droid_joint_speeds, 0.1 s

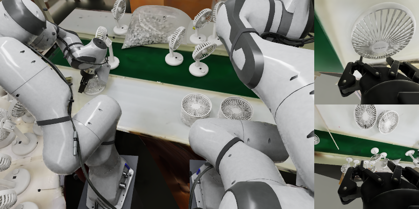R joints -3 -62 -7 -161 -2 127 -9, 352 -262 393, 48 1 -88, -1 100 1, 89. L joints 64 37 -41 -127 89 129 -140, 475 489 4, -1 54 -84, -100 -5 -1, 89. Camera -271 -42 843, 60 9 -79, 9 -100 -5

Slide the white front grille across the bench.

[0.00, 0.00, 0.00, 0.00, 0.00, 0.00, 0.00, 0.00, 0.09, -0.15, -0.09, -0.26, -0.09, 0.26, 0.11, 0.00]
